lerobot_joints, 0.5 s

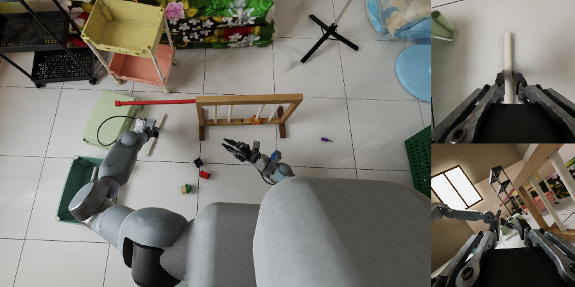R joints -56 74 -16 52 59 27 -63, 367 88 209, 37 90 22, 83 -21 -52, 33. L joints 50 -43 10 -54 -44 16 16, 482 447 12, 52 -13 -85, -25 -97 0, 15. Camera 75 114 1201, 28 1 -96, 6 -100 0
{"right_j1.pos": -55.6, "right_j2.pos": 73.7, "right_j3.pos": -15.6, "right_j4.pos": 51.8, "right_j5.pos": 58.5, "right_j6.pos": 26.5, "right_j7.pos": -63.4, "right_grip.pos": 33, "left_j1.pos": 50.0, "left_j2.pos": -43.0, "left_j3.pos": 9.8, "left_j4.pos": -53.6, "left_j5.pos": -44.1, "left_j6.pos": 15.6, "left_j7.pos": 15.8, "left_grip.pos": 15}

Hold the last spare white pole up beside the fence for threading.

{"right_j1.pos": -55.6, "right_j2.pos": 73.7, "right_j3.pos": -15.6, "right_j4.pos": 51.8, "right_j5.pos": 58.5, "right_j6.pos": 26.5, "right_j7.pos": -63.4, "right_grip.pos": 33, "left_j1.pos": 53.4, "left_j2.pos": -38.2, "left_j3.pos": 7.8, "left_j4.pos": -62.5, "left_j5.pos": -46.9, "left_j6.pos": 18.4, "left_j7.pos": 14.1, "left_grip.pos": 0}
